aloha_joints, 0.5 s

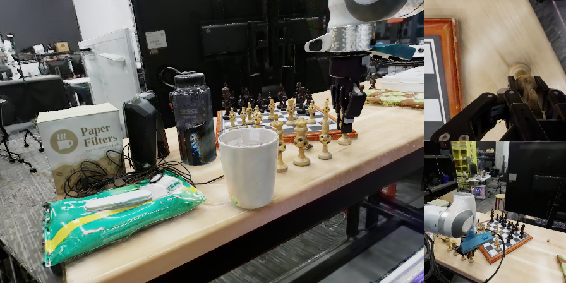R joints 8 -37 -5 -168 -4 133 -50, 308 22 64, 0 0 -100, -83 55 0, 26. Camera -72 584 266, 83 -46 -33, -51 -85 -9
[0.146, -0.638, -0.088, -2.939, -0.064, 2.323, -0.873, 0.29]

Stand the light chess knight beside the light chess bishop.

[0.139, -0.591, -0.084, -2.954, -0.063, 2.380, -0.850, 0.00]
